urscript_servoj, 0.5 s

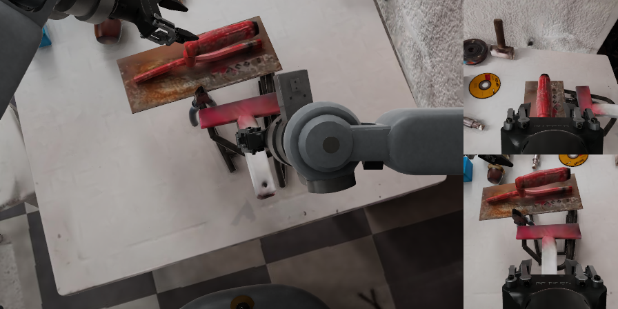R joints 22 47 -63 125 157 -10 76, 403 -64 224, 33 15 -93, 7 -99 -13, 58. L joints -14 -54 50 -66 -41 36 64, 604 23 261, 5 -66 -75, -98 -18 9, 58. Camera 145 25 1151, 24 -4 -97, -16 -99 0
servoj([0.3899, 0.8184, -1.0971, 2.1870, 2.7336, -0.1750, 1.3312]) # right
rq_move(110) # right
servoj([-0.2391, -0.9474, 0.8752, -1.1516, -0.7232, 0.6234, 1.1212]) # left
rq_move(110) # left

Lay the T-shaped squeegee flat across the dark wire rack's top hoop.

halt
